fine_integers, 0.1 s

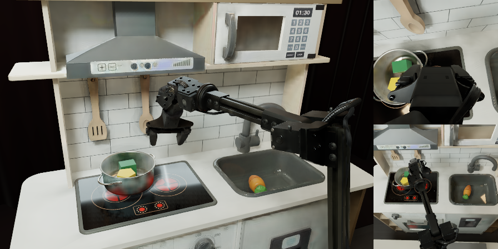R 409 94 106, 49 -3 -87, -18 -98 -6, 49. Camera -182 318 407, 84 -39 -39, -41 -91 2
40919,9441,10624,-30102,3006,-7890,4901

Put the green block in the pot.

40129,6952,10141,-30416,3838,-7307,4978
